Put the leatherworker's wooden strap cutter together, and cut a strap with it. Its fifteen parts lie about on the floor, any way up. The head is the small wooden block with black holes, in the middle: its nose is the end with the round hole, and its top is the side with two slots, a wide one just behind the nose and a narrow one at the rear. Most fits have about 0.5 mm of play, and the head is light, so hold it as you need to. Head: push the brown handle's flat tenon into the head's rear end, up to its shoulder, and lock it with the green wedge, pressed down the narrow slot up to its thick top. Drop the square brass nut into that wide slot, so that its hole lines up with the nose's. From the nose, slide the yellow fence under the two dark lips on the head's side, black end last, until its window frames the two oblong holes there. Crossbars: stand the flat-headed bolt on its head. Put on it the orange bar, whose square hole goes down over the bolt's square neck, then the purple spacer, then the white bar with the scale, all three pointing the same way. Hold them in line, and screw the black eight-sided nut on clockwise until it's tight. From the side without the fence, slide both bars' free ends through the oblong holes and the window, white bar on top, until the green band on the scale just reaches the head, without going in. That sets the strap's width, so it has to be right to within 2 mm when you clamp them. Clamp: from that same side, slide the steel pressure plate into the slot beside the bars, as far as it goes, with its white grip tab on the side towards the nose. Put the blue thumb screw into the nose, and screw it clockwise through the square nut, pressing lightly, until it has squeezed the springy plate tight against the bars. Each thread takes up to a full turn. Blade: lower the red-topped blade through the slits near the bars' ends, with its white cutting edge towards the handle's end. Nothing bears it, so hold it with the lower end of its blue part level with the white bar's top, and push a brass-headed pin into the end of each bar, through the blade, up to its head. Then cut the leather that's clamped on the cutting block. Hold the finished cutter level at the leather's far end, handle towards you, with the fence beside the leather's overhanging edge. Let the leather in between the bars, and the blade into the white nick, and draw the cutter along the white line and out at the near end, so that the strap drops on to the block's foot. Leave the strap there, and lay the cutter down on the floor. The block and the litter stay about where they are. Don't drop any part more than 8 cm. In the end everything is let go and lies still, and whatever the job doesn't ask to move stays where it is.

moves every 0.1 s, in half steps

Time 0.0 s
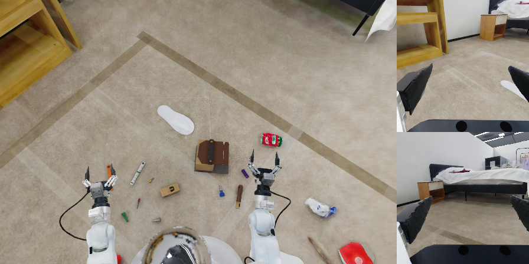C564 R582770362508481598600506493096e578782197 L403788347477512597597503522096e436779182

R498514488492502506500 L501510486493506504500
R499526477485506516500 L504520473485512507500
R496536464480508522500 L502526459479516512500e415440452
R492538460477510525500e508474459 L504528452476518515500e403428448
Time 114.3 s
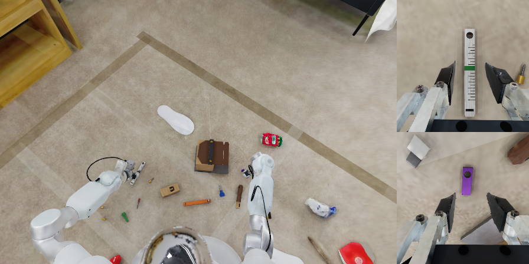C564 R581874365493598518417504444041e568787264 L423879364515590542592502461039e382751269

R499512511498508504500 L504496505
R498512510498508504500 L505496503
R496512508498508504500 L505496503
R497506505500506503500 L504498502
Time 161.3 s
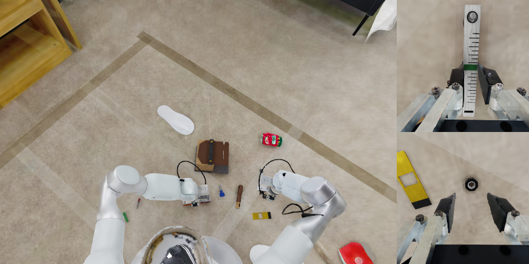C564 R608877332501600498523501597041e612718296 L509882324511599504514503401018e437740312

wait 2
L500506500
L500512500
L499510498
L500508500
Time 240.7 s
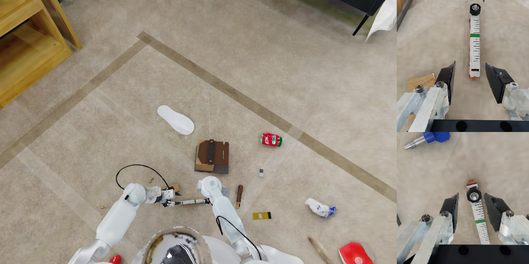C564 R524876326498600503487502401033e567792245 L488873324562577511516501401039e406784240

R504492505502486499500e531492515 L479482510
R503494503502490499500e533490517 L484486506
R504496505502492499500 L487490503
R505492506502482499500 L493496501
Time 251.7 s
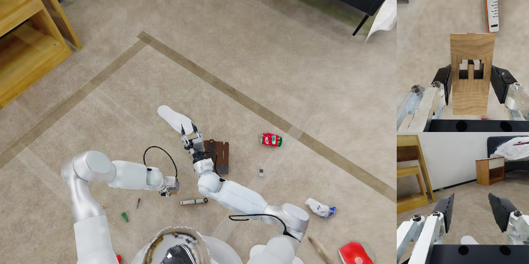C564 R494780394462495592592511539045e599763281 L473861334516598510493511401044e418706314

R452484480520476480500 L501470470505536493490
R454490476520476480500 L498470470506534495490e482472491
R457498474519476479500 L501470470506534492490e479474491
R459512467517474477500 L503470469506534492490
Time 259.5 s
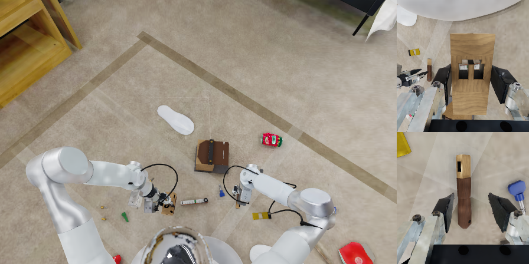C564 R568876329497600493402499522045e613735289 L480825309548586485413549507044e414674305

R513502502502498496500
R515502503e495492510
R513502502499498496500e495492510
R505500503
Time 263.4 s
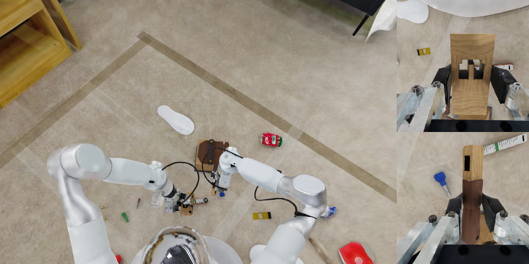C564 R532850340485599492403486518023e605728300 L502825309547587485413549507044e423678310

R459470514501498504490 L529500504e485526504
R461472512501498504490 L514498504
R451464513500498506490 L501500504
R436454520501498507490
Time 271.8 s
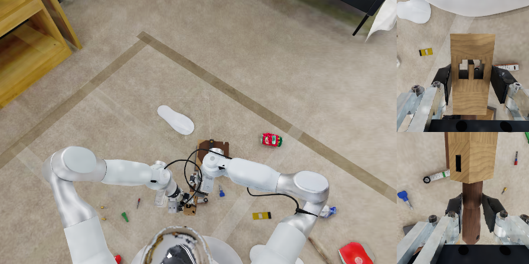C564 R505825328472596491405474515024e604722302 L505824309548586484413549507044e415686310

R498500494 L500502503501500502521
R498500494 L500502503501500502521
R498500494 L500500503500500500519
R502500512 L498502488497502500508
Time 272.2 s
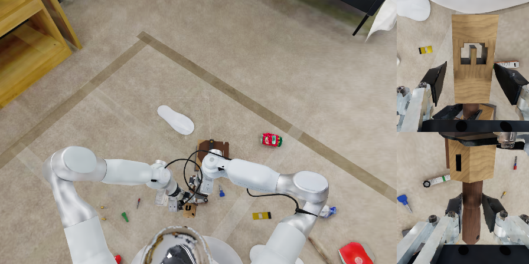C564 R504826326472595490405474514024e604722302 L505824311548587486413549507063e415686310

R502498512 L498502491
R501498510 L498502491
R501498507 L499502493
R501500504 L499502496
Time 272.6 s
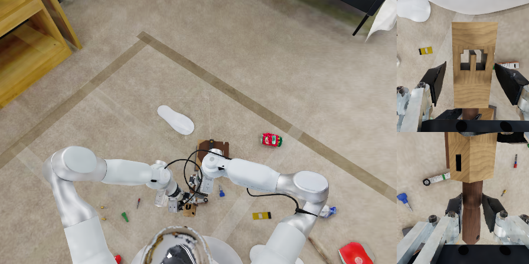C564 R504825327472596490405474515024e604722302 L505824310548587485413549507063e415685309

L487476503
L475452511
L455454518500496503478
L438468513498492504478
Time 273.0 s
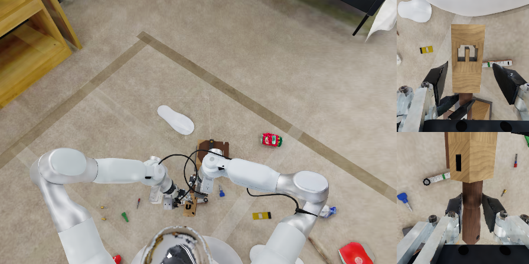C564 R504825327472596490405474515024e604722302 L498817312547587485413549505053e410680306

L456484506498494504483
L460512502497492505494
L451534497495490507500
L436544499495488510500
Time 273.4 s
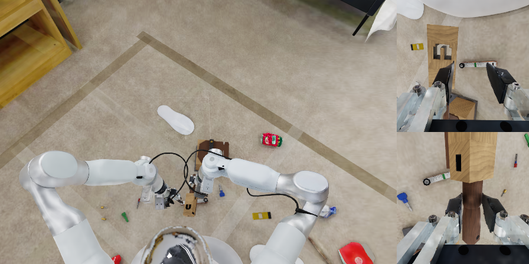C564 R504825327472596491405474515024e604722302 L488820312545588485411545499042e405680303

L457530502497492505500
R498502501494504500490 L459530504497492505500
R497504500489510499490 L449538504495488507500
R494506500489512499490 L439546502495486510500
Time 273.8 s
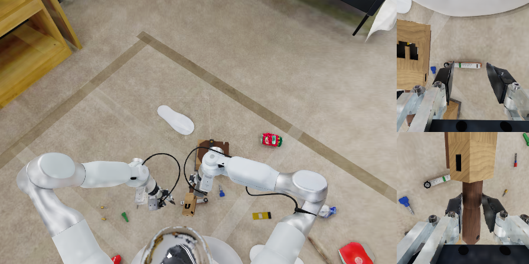C564 R504826327472595487405475520024e603723303 L478828312542590485409541491042e403683302

R496506498493506498490 L457530502496492508500
R496506498490508498490 L457528502495492507500
R495508497484514500490 L450536503495490507500
R494510500483516499490 L438546501494486508500
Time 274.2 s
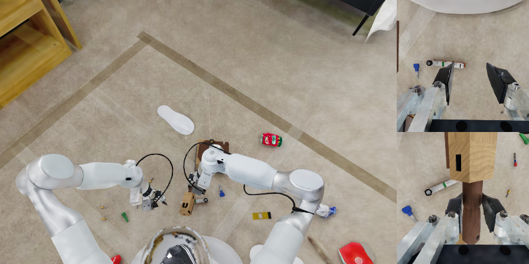C564 R503827327471594481407478530024e601724304 L468835311538591484408535484042e400686302

R497508500489510499490 L459530504497490505500
R493506501489510499490 L459530504497492505500
R493508495486514499490 L450538503495490507500
R493510498483516499490 L436546502495486510500
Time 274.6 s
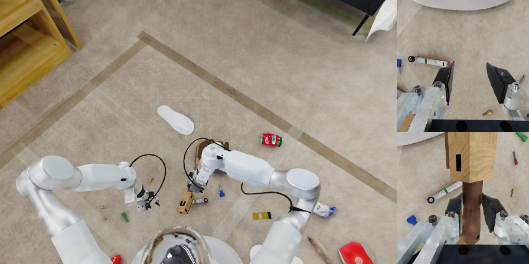C564 R502828327470593477410481539024e599725305 L460841311535592484408531477042e399690302

R496508498489510499490 L457530502498490507500
R496508501489512499490 L457530502497492505500
R493508495483514499490 L447538503495490507500
R493510498483516499490 L434546503495486510500e500524506
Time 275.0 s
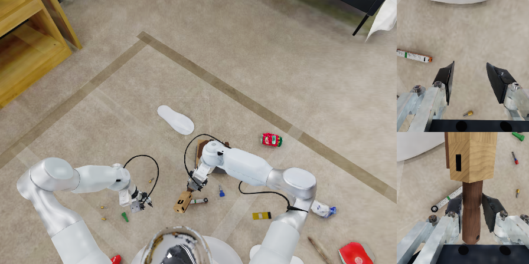C564 R501829326468590469415487551024e597728306 L448849311532593483409525468042e397694301

R494508500489510499490 L459530504497492505500e504514505
R496508498489510499490 L457530502497492505500
R493508498486514499490 L449538504496490508500
R493510498483516499490 L435544500495488510500
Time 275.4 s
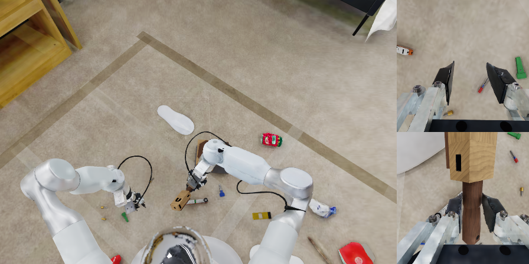C564 R500831326465587464420493559024e595730306 L439856310528594482410520462042e397699302

R496506498489510499490 L457530502497492505500
R496508498489510499490 L457530505497490505500
R492506496483514499490 L449536504495488507500
R493510498482516497490 L436544502495488510500
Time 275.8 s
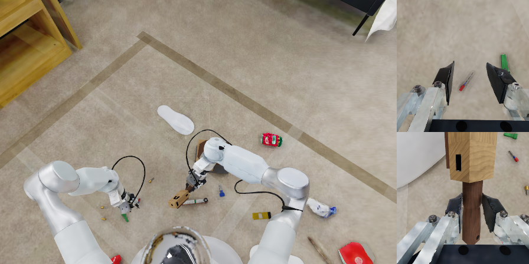C564 R499832326463583459426500567024e593733307 L429863310526595481412515455042e396704302

R494508500489512499490 L454532502496492508500
R495508497489512499490 L456530503498492507500
R493506495484514500490 L449536504496490508500
R493508498483514499490 L436544502495488510500
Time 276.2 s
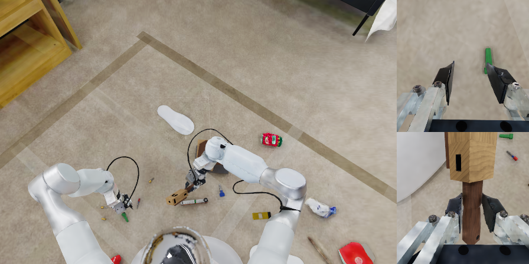C564 R498833325459579455433507574024e591735307 L419870309522595479415509448042e396710302

R494508500489510499490 L454530505497492505500
R493508498486514499490 L456530506497492505500
R492510496477520498490e487510503 L448538507496490508500
R495510497483516499490e487504506 L456532503496492508500
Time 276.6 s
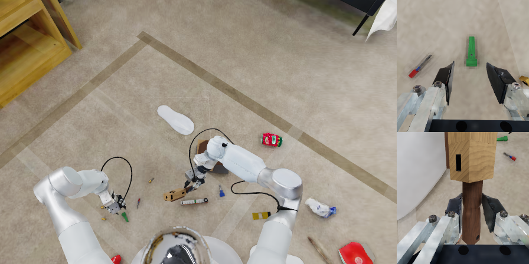C564 R496834325454574451442517580024e589738307 L409877309519595477418503443042e396717302

R496514498482516497490 L481512506
R490512498477522498490 L495502507
R492518499475526498490 L501500504
R492516496472526498490
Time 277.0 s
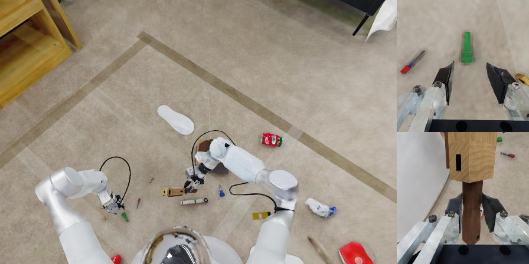C564 R494836325447566447455531584024e587741306 L407878309518596477419502442042e396718302

R490514498472526498490
R487514498473524499490
R487514498473524499490e486520496
R489516499472526498490e489518496
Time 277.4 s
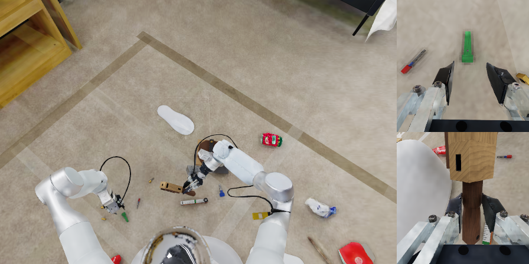C564 R491838325437556446472548583024e584746305 L408878309518596477419502442042e397718302

R493518498473526496490
R493518495473526496490
R490516495473526496490
R490514498473526499490
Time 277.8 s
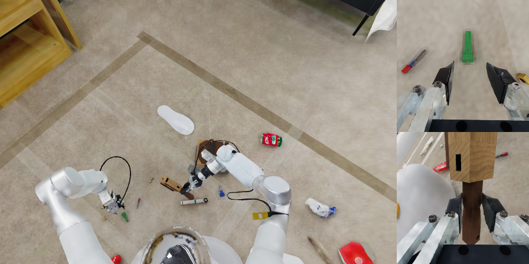C564 R490840325428547449489564576024e584751302 L408878309518596477419502442042e397718302

R490514498473524499490
R490514498472524498490
R487512498473526499490
R487514498475526498490
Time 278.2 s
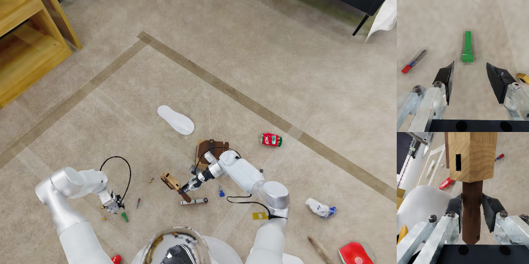C564 R487842325421540454501576565024e584756299 L408878309518596477419502442042e397718302

R496510495483514499490
R495508497484514500490
R490506501479522500490
R495508494484516500490
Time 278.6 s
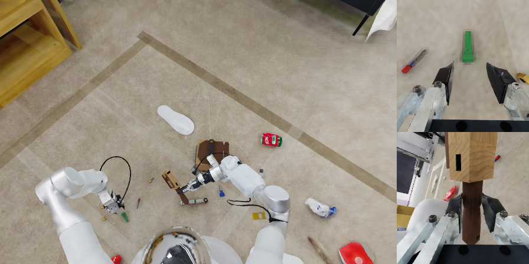C564 R486844325415535461511585552024e585759296 L408878309518596477419502442042e397718302

R498508494487512500490e506504495
R492504499483516499490e505502496
R498508494487508498490
R501502492
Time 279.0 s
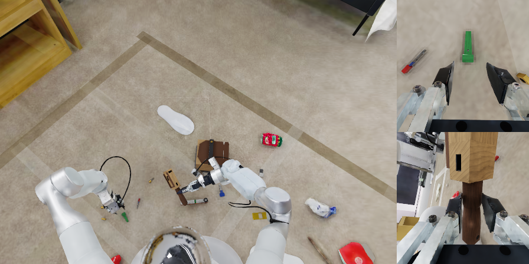C564 R485845326412532465515589543024e586760295 L408878309518596477419502442042e397718302

R499502496
R499500496
R499500496
R499500496
hold
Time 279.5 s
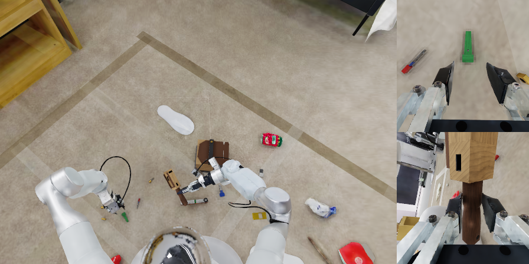C564 R485845325412532465515589543024e586760295 L408878309518596477419502442042e397719302

hold
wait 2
L500524500
L502550499502502499500
L503552495
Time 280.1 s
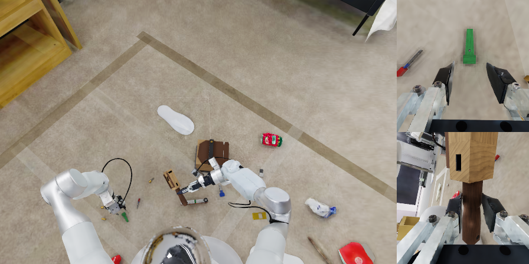C564 R485845325412532465515589543024e586760295 L408883309519596478418503442042e398723302

L500542497
L501526502
L501518502
L501508502502500499460
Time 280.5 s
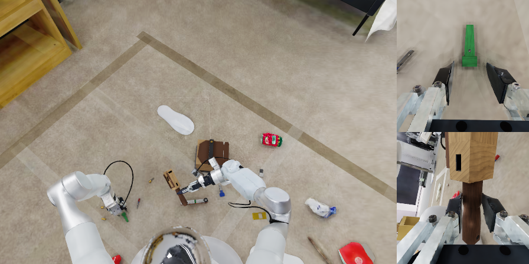C564 R485845325412532465515589543024e586760295 L408889309519596478418503443037e400729302

L500502500500500500460
L499500498500500500468
L499500498500500500482
L499500498500500500482
L499500498500500500482
L500474500
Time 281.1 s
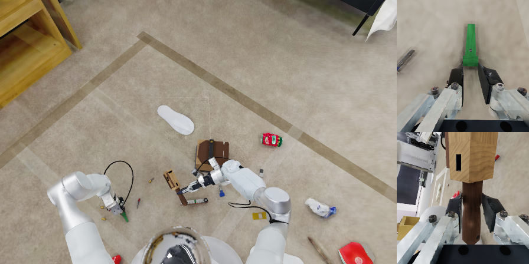C564 R485845325412532465515589543024e586760295 L409889309519596478418503443019e400728302

L502446499
L516428507508508501490
L535426507516518500490
L559438505517524499490
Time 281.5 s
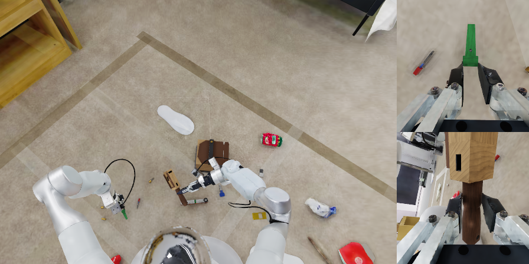C564 R485845325412532465515589543024e586760295 L412876312516598485413506450019e397714302

L565452505520528499490
L565460505521530497490
L563460507521528497490
L563460507521528500490
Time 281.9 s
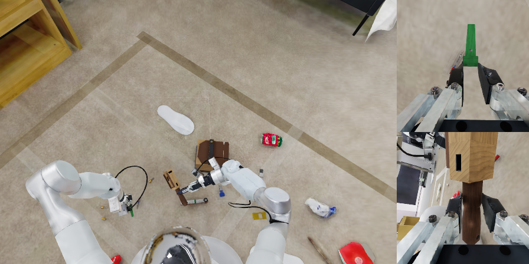C564 R485845325412532465515589543024e586760295 L424867316514599499405513471019e398703303

L565458508521530500490
L563460507521530500490
L559460508521530500490
L560460506521530500490
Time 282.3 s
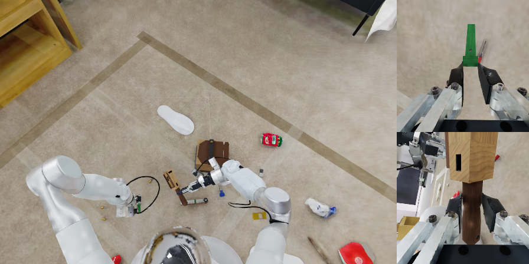C564 R485845325412532465515589543024e586760295 L437859320514598513401515495019e402696305

L559460510521528500490
L559462508521528500490
L559462510523530502490
L557462509521530500490
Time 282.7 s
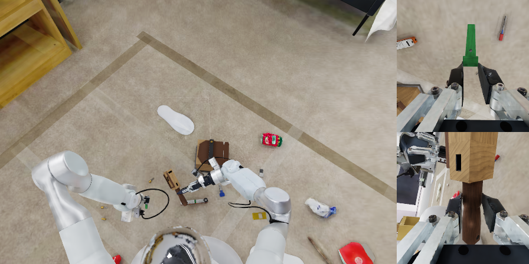C564 R485845325412532465515589543024e586760295 L447851323517595525402513515019e407692307

L557460509523530499490
L553460510523528502490
L556462507523528502490
L557462512523530502490
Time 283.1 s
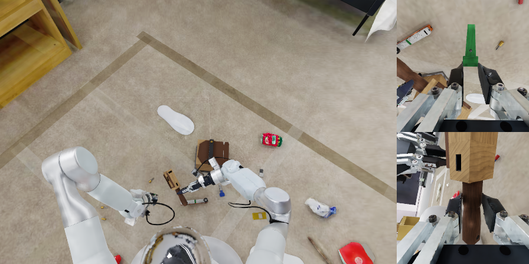C564 R485845325412532465515589543024e586760295 L460843327523590538408508538019e415688310

L556462510521530500490
L556462513523530502490e513494502
L553462513523528502490e500500500
L559462510523526499490
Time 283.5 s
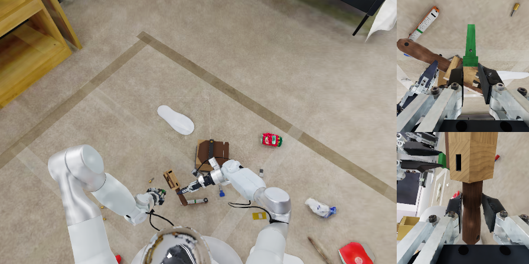C564 R485845325412532465515589543024e586760295 L474833331532582548420497559019e420686312

L559462510523528499490
L557462512523530502490e504500502
L553462516523528502490e487504498
L557462515523526499490
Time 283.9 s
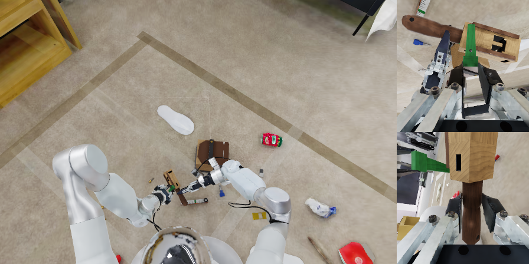C564 R485845325412532465515589543024e586760295 L486825333543573553434485573019e423686312

L556464513523528502490
L549470511520526502490e492506499
L534478513517520501490e464514494
L523484512513512500490
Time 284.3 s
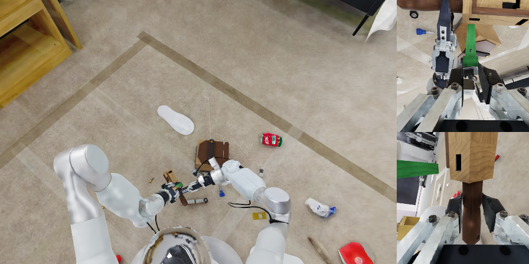C564 R485845325412532465515589543024e586760295 L495819335551566555448474581019e422687313

L516490507507508499490
L504504505e475516495
L494512505503502500490e466526494
L491516505
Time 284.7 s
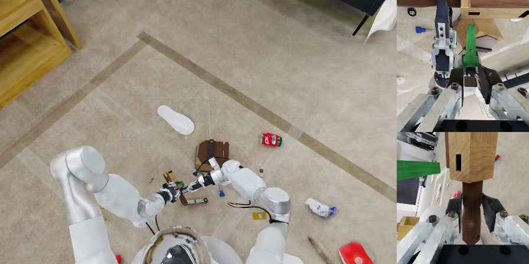C564 R485845325412532465515589543024e586760295 L496820335553565555450472582019e419690312

L494514505
L491514505501502502490
L491514505e482518497
L493512504e479518497
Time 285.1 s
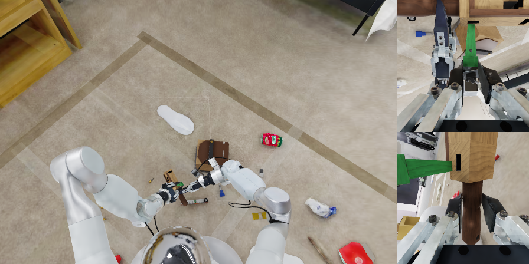C564 R485845325412532465515589543024e586760295 L495822336553565555451471582019e418693312

L497506503
hold
hold
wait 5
L501500507499500498490
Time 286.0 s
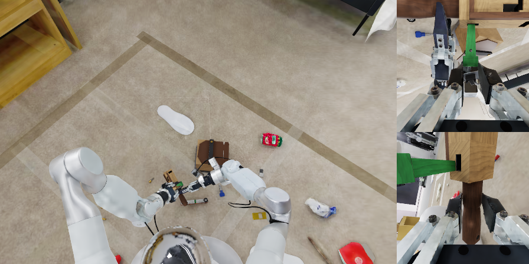C564 R485845325412532465515589543024e586760295 L495823336553565554451471582019e416694312

L502498512497498497490
L502498512
L502496506
hold
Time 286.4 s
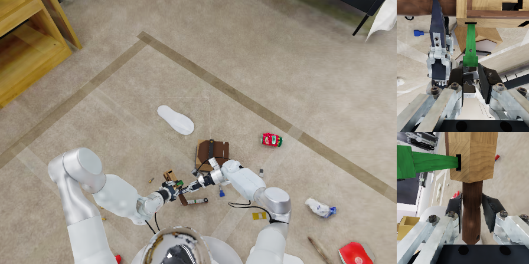C564 R485845325412532465515589543024e586760295 L495823337554565554450472582019e416694312

hold
hold
hold
L500500500
hold
hold
hold
hold
L502502499
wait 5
L498506501
L496510501
L494510500
L492512499
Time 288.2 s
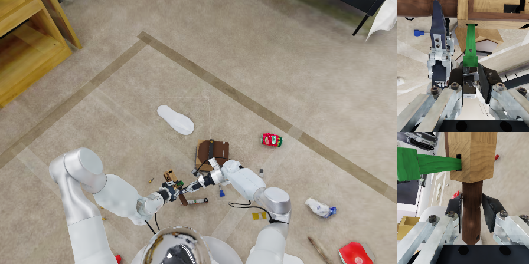C564 R485846325412532465515589543024e586760295 L496824337554564554450473582019e416695312

L492510499
R497496500 L490506501
R497494500 L490506501
R497494500 L490506501
R497494500 L490506501
R497496500 L490506501
R498496501 L490506501
R498496501 L490506501
R498496501 L490506501
L490506501
L490506501
L492506499
L492506499
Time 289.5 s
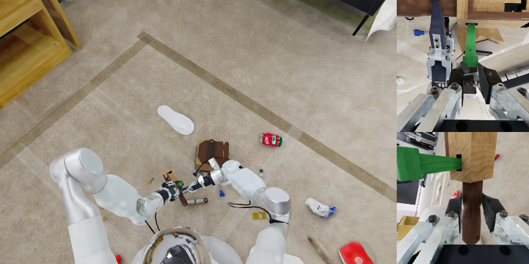C564 R485845325412532464515589543024e586760295 L496824337555564554450472582019e416696312

L492506499
L492506499
R504510499
R504510499
R504510499
R504510499
R504508499
R503506500
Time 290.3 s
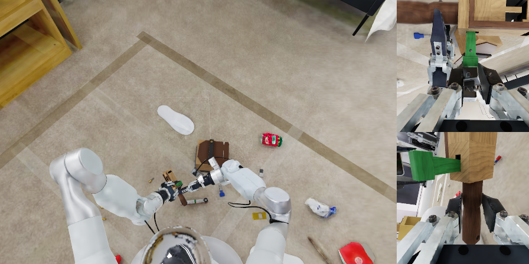C564 R484844325412531464514589543024e586760295 L494825337554565554450472582019e416696312

R503506500
R503506500
R503504500
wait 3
L503494500
L504490499
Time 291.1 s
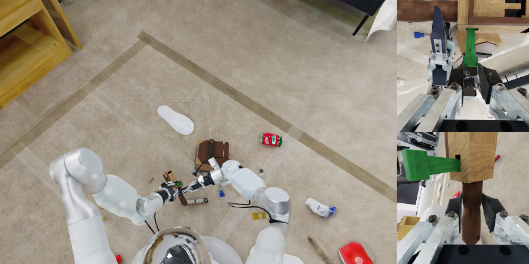C564 R484845325412531464514589543024e586760295 L495825337554564554450472582019e416696312

L504486499
L504486499
L503492500
R497496497 L503496503
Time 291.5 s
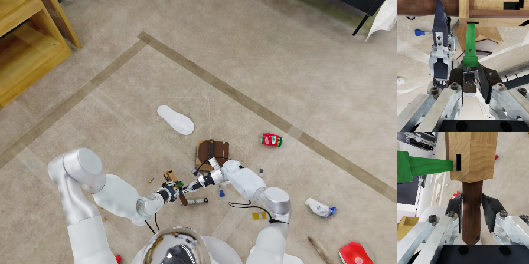C564 R485846325412532465515589543024e586760295 L495823337554565554450473582019e416694312

R497496497
R496496498
R496496498
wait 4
L500500503502500499490
